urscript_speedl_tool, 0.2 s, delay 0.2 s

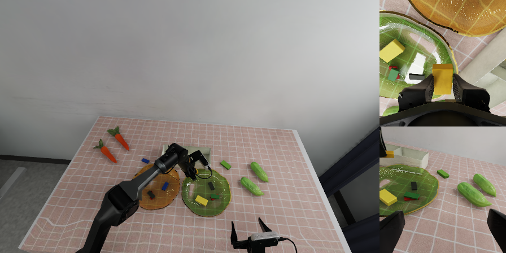R 245 770 204, -4 30 95, 98 -17 10, 100. L 29 800 440, 27 95 13, -46 1 89, 28. Camera 903, 2 73 68, 100 -3 0

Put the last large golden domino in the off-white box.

speedl(in_tool([0.000, 0.000, 0.000, 0.00, 0.00, 0.00]), a=5) # right
rq_move(0) # right
speedl(in_tool([-0.035, 0.137, 0.005, -0.18, -0.13, -0.65]), a=5) # left
rq_move(207) # left
